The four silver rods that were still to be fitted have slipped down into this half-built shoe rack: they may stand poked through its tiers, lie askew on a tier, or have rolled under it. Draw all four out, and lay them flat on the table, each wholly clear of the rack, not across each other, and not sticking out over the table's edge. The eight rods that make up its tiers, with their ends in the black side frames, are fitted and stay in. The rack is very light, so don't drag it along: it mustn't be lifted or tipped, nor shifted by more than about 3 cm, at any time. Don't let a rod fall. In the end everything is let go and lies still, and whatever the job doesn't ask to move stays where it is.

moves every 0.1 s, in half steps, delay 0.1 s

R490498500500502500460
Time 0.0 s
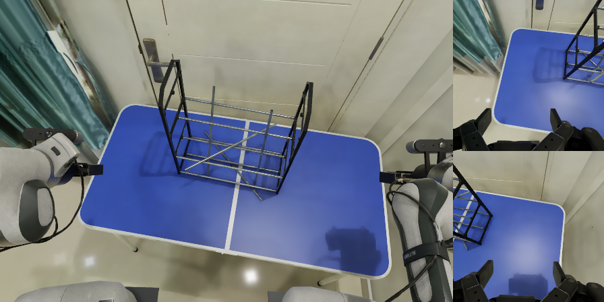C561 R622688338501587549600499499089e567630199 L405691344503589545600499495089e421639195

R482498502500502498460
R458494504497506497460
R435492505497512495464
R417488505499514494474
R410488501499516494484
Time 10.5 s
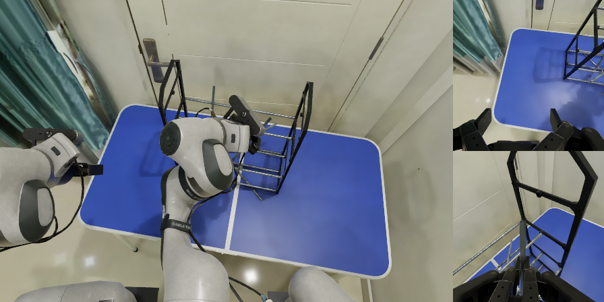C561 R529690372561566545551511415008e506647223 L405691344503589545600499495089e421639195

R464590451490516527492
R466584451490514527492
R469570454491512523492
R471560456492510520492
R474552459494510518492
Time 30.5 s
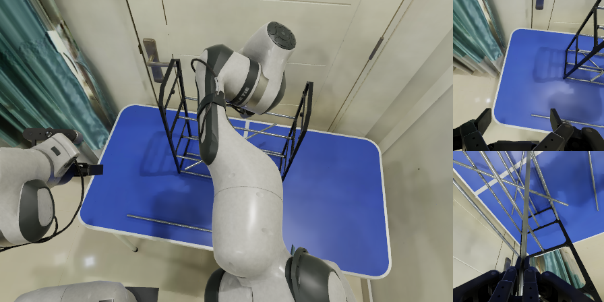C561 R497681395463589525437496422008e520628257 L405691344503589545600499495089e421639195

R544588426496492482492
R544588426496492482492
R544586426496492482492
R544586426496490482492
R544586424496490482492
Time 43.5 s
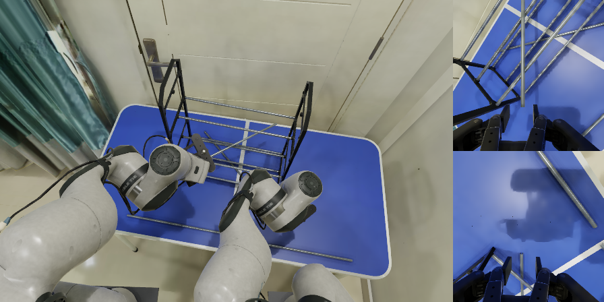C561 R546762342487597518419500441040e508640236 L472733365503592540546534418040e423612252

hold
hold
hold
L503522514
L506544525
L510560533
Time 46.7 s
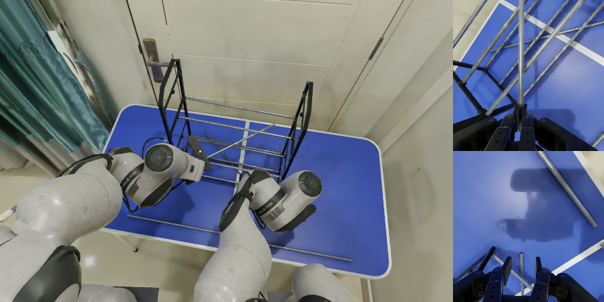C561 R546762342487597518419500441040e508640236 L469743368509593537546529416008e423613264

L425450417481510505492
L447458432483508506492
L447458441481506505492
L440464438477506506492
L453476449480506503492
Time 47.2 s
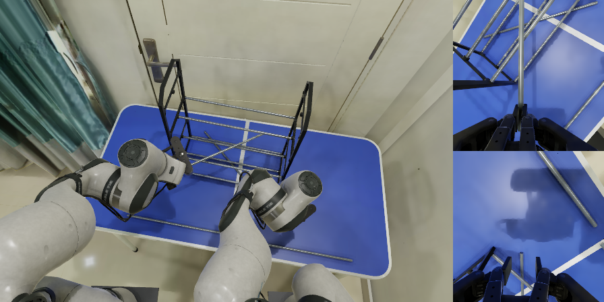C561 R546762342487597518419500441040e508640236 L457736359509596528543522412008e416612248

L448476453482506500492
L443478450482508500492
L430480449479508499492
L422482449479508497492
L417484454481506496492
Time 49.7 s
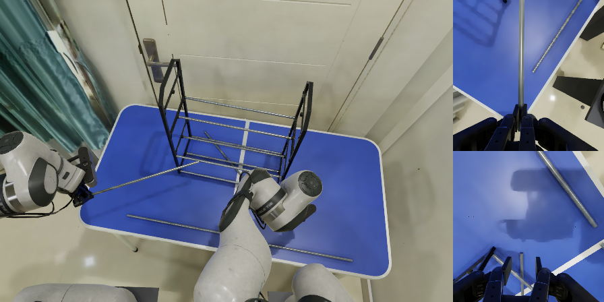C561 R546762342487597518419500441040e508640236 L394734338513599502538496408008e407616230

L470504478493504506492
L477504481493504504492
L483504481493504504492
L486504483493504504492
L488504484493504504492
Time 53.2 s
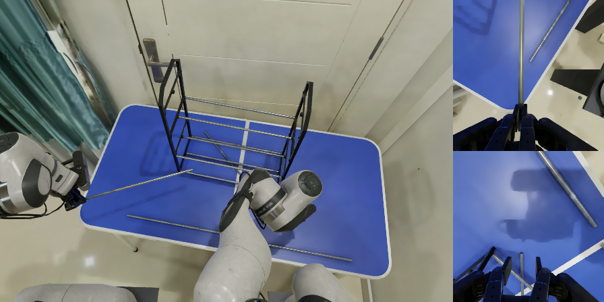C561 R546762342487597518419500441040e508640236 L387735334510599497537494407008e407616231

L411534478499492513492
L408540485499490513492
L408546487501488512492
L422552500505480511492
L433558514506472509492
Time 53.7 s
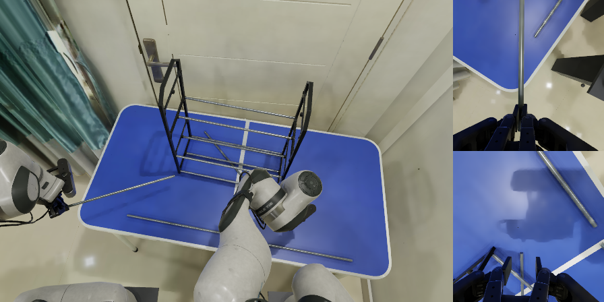C561 R546762342487597518419500441040e508640236 L372741330503600495542494410008e407615236

L459564534512462505492
L479568550513454501492
L503568563516446496492
L519568572517444492492
L529566577519442491492
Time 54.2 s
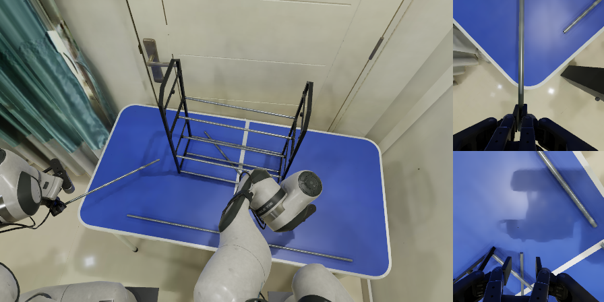C561 R546762342487597518419500441040e508640236 L366751336502600502562500421008e406613250

L532564581519442491492
L531564579517442492492
L531562577517442492492
L528562576513442493492
L523564573511446495492
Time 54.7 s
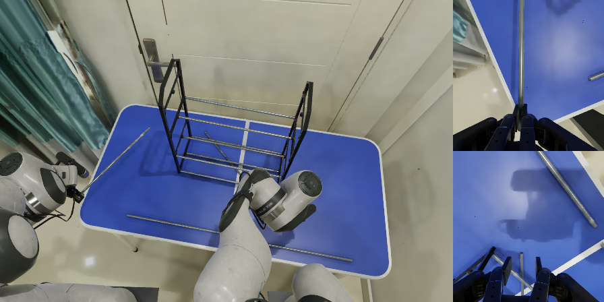C561 R546762342487597518419500441040e508640236 L374762350507599515585501447008e406614269

L521564569506450499492
L516562560502456501492
L507554548499464502492
L500550533499470502492
L495544524499474502492
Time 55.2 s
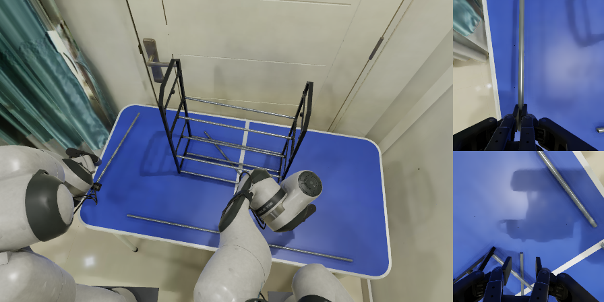C561 R546762342487597518419500441040e508640236 L380772362507598518595499469008e412618288

L494540516499476502492
L492534510500480502492
L491528506501482504492
L491522504501484504492
L488520501501486504492
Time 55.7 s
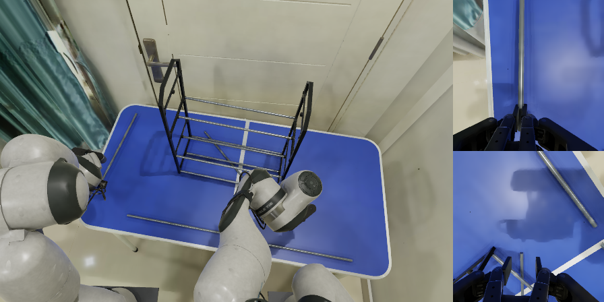C561 R546762342487597518419500441040e508640236 L382778365505598517597499476008e415623296

L487520499502486501492
L489522496500486502492
L488520495500488502492
L486514493501490504492
L488510493503490503492
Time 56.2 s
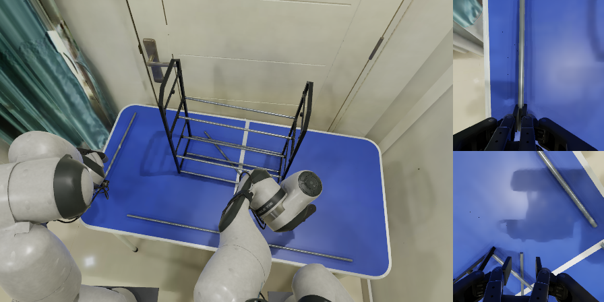C561 R546762342487597518419500441040e508640236 L382781366505599516598499478008e415624299

L487508491503490503492
L487506491502492501492
L487504489502492501492
L487504489502492501492
L487504491502492501492
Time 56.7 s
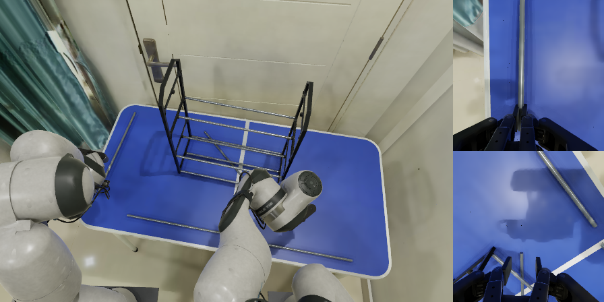C561 R546762342487597518419500441040e508640236 L382781366505599516598499479008e415625300

L489502490502494501492
L489502490502494501492
L489502490502494501492
L489502490502494501492
L489502490502494501492
L490502492503494503492
L494500493
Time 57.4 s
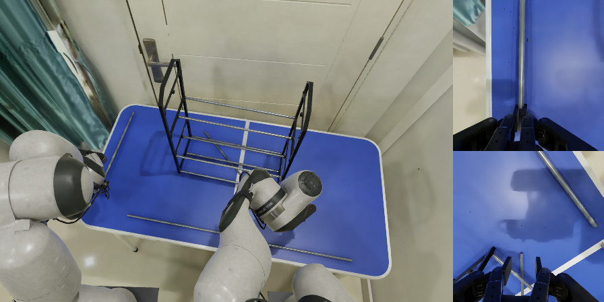C561 R546762342487597518419500441040e508640236 L381782366504598517598499481008e414625301

L498500492
L500500492
L500498492
L500498492
L500498492
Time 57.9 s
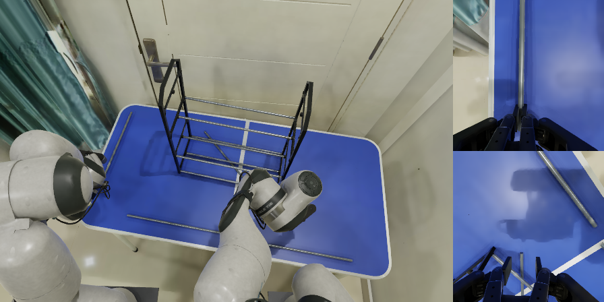C561 R546762342487597518419500441040e508640236 L380782366503598517598500482008e414625301

L502498491
L503498493
L502498491
L500498492
L500498492
L500498492
L500498492500500500532
L500498492500500500532
L503498493500500500531
L503498493500498500522
L503498493500498500513
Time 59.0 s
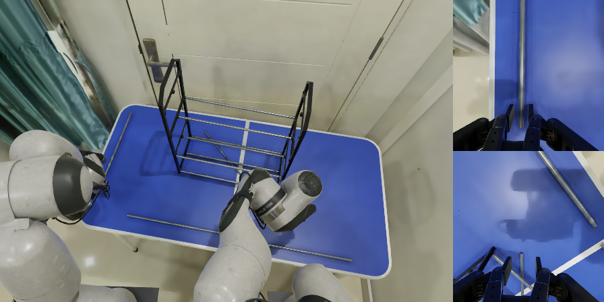C561 R546762342487597518419500441040e508640236 L380782366503598517598500482031e414625301

L503498493
L503498493
L503498493
L503498493
L503496495
L503496497
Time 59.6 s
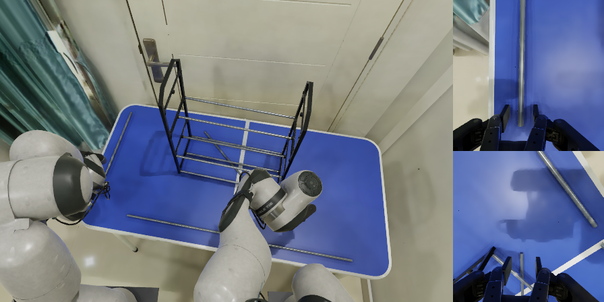C561 R546762342487597518419500441040e508640236 L380782365503598517598500482040e414625301

L504496499
L504496499
R496504499500502498527 L506480501500502498500
R489506496500502498527 L509464502501504498500
R472516494497504495524 L523444509504516493500
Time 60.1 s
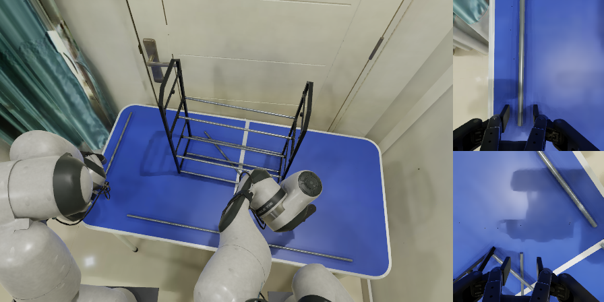C561 R545762342487597518419500441048e508640236 L380782365503598517598500482040e414625300

R457524494496504491514 L540426511507526488500
R452532505498504490505 L560422512512536481500
R453534519500502492500 L572424510513546476500
R469532542503500497500 L578436508514550474500
R481530560507500503500 L580448510514550474500
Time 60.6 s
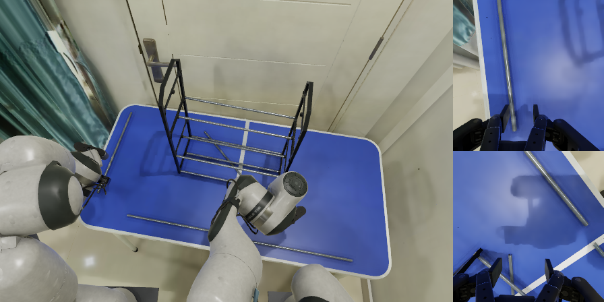C561 R539765340490598515419501442068e507642235 L387773370513597522593496464040e413621293

R492524563508500506500 L583458511516550474513
R498518560506498509500 L584466515516550472513
R497512546506498507500 L583472521516550472510
R491510531505498505500 L578474527516550472500
R484510520503496505500 L577476531516550474500
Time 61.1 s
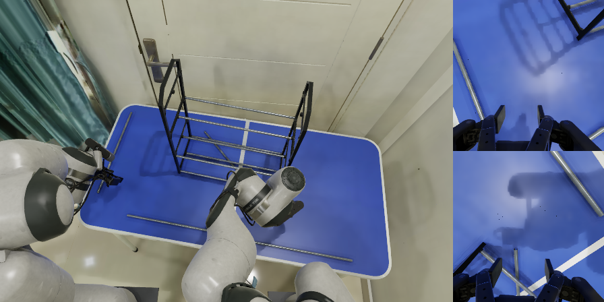C561 R539768347489598517418501442068e504644242 L402767371534591523576487436053e412618288

R481510515503496505500 L575480531514548474500
R483510514503496505500 L575486531514548474500
R483508514503498505500 L573492532514548472500
R485508516503498505500 L573496532514550472500
R485508516503498505500 L571498532512550474500
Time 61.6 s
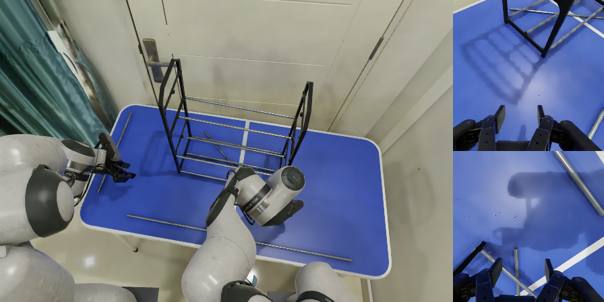C561 R539768347489598517418501442068e504644242 L417763375554582518550485415053e411620290

R485508516503498505500 L571500532512550474500
R485508516503498505500 L571500532512548474500
R485508516503498505500 L571500530512550474500
R489506513 L569500529512550474500
R492504510 L566502527510550475500
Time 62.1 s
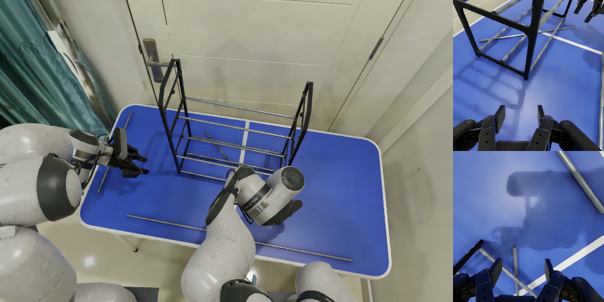C561 R538769348488598517419500442068e503644243 L432761380570571507520490403053e410624298

R496502507 L559504523509548477500
R497500503 L541506515505540485500
L531508511503534487500
L524506507502530489500
L521504501502528489500
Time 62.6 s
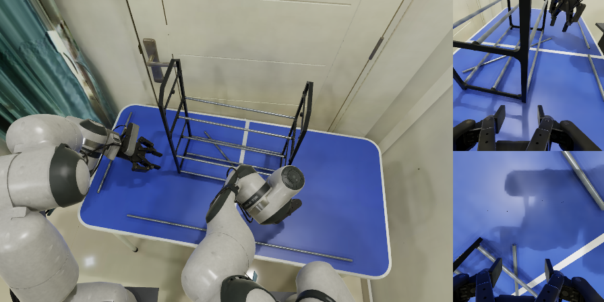C561 R537769349487598518419500441068e503644244 L443760384578562495496497400053e410630307

L515504501500524492500
L512504497499522494500
L503504495497518497500
L503504495497516497500
L504502493497516497500
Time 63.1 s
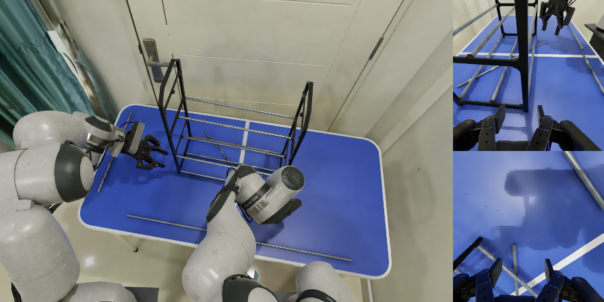C561 R537769349487597518419500441068e504643245 L448760385580559489486501401053e410633310

L506504492497518497500
L502504491495516497500
L498506490496512499500
L491506490494510499500
L489506488494508499500
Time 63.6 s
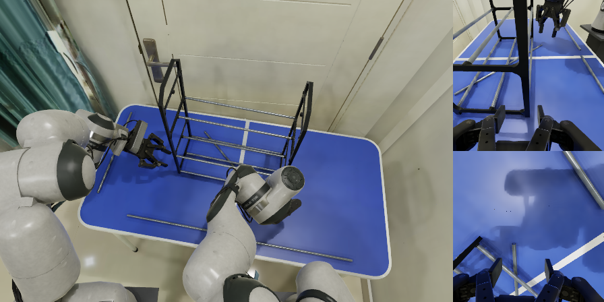C561 R537769349487597518419500441068e504643245 L451760386581557487482503402053e410634312

L489504490494508501500
L489504490494508501500
L489504490494508501500
L489504488494508501500
L489504488494508501500
L489504488494508501500
L489504488494508501500
L489504488494508501500
L490504492494506501500
L493504496494504499500
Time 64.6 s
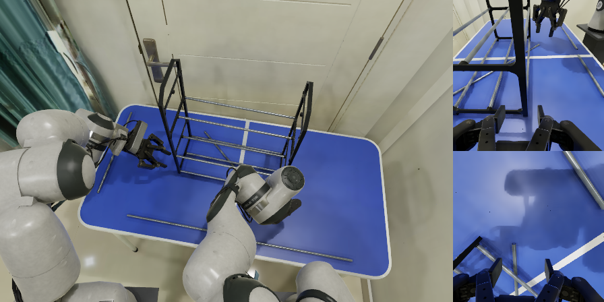C561 R537769349487597518419500441067e504643245 L450760385580557484479502402053e410635312

L496502499
hold
hold
hold
hold
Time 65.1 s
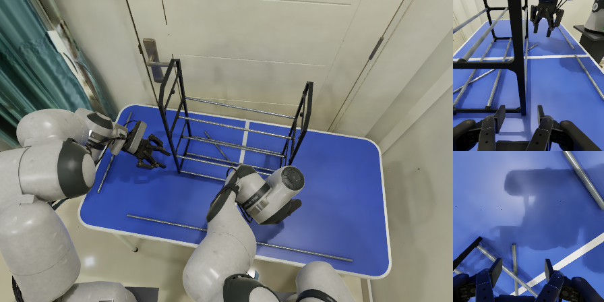C561 R537769349487597518419500441067e504643245 L449760385580557482478501403053e409636313

hold
hold
hold
hold
R501506504 L504504499
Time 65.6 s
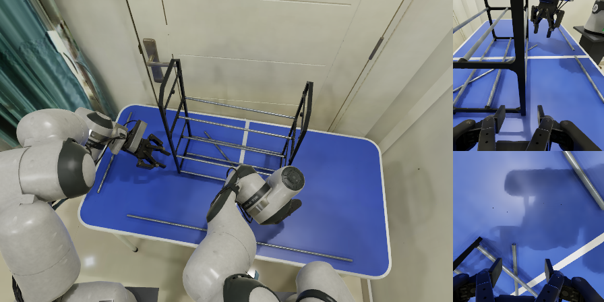C561 R537769349487597518419500441067e504643245 L449760385580557482478500402053e409636313

R499510506 L510508498
R498514511 L514510497
R497516515 L520512497
R496516519 L522512499
R493516522 L522514499
R493514524 L523514501
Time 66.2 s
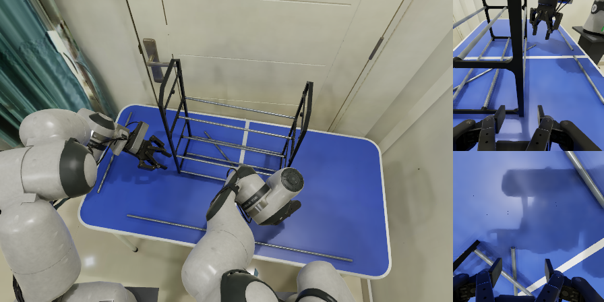C561 R537772349487598518419499442067e503644247 L451762383580556480477499403053e410637314

R493514524 L523514503
R491514525 L524516505504496501500
R493514524 L522516507505496503500
R493514522 L524516507507494503500
R492516520 L524516507506494501500
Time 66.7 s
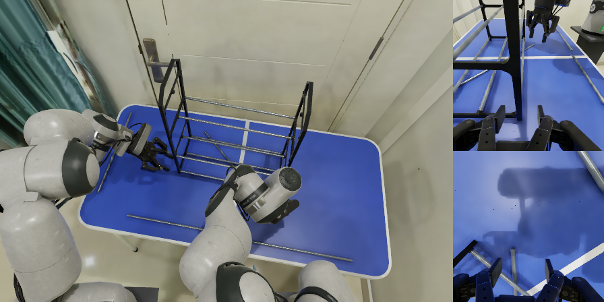C561 R537775351487598518419499442067e502646250 L453763382580556479476498403053e411637315

R492518518 L526516504504494501500
R492518518 L526518504504494501500
R494518518 L528518504506494501500
R494518518 L528518504506492501500e498498499
R494518520 L528518504506492501500e496498499
